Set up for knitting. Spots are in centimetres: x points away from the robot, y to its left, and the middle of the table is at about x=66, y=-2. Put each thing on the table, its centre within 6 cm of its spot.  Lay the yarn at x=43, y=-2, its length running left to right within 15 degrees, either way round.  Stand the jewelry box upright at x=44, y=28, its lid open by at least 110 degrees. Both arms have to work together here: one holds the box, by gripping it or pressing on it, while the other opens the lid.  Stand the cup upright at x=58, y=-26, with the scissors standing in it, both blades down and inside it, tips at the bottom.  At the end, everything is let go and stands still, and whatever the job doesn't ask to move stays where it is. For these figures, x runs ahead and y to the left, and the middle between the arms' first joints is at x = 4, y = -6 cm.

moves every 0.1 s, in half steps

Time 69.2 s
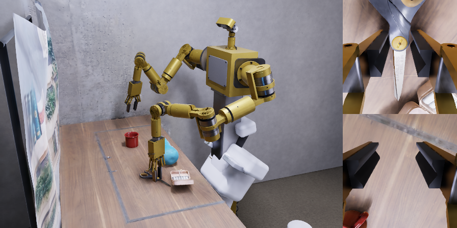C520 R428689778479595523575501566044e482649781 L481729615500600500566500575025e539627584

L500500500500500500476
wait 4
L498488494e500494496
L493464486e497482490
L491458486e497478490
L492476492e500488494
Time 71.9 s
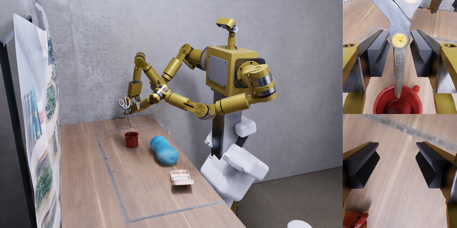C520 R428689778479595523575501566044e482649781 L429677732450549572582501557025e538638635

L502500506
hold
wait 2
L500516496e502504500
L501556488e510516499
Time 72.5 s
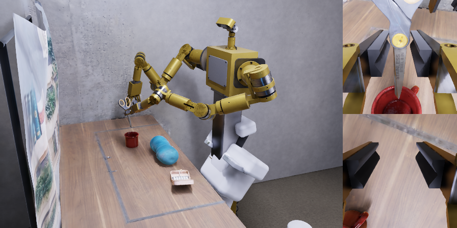C520 R428689778479595523575501566044e482649781 L429680732450548572582502557025e539639636

L509600477e516530499
L516624469e522536499
L520620469e520534501
L519588477e514522501
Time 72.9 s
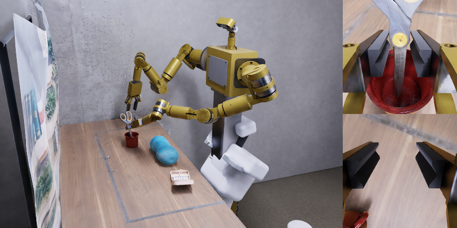C520 R428689778479595523575501566044e482649781 L431702725450548572582502557024e542646635

L510538491e506508502
L502508498
hold
hold
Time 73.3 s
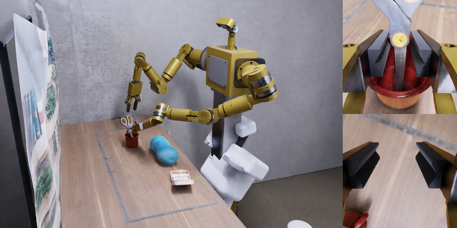C520 R428689778479595523575501566044e482649781 L432706724450549571582500557024e543647635

hold
L500500500500500500514
L500500500500500500512
L500500500500500500510
hold
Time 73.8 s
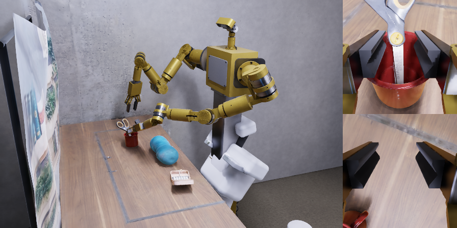C520 R428689778479595523575501566044e482649781 L432706724450549571582500557034e543647635

hold
hold
hold
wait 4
L502496498e502504496
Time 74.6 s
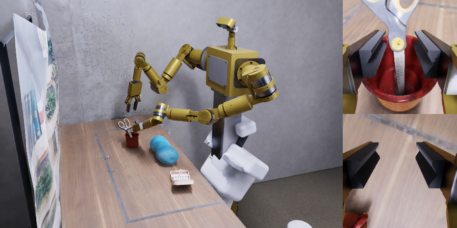C520 R428689778479595523575501566044e482649781 L432705725450548572582500557034e544647635

L508484494502502500500e505512488
L513472485e513524475
L519464475502502500500e518532467
L524462465e522536461
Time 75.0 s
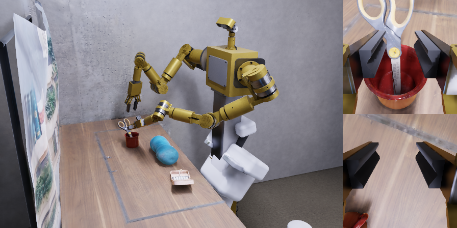C520 R428689778479595523575501566044e482649781 L435698722451547573583500555034e546652630

L524464455e526538459
L524466455498498502500e526534463
L522478459e524528469
L515488473498498500500e517518479
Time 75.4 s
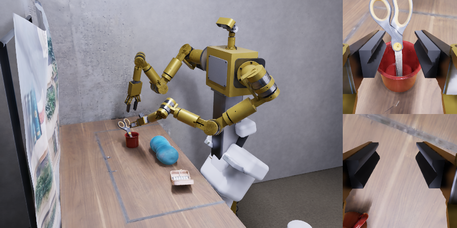C520 R428689778479595523575501566044e482649781 L440691714450548572583501556034e550658623

L505498486e508508492
hold
hold
hold
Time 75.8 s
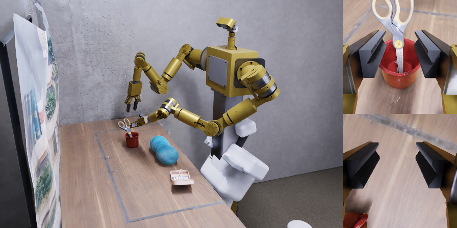C520 R428689778479595523575501566044e482649781 L440691713450548572582501557034e551659623

hold
hold
hold
hold
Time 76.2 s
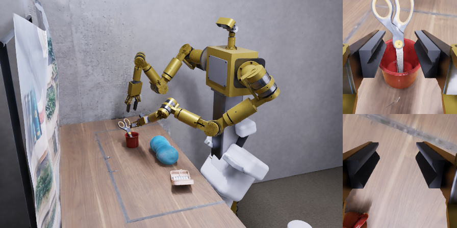C520 R428689778479595523575501566044e482649781 L440691712450548572582501557034e551659623

hold
hold
hold
hold
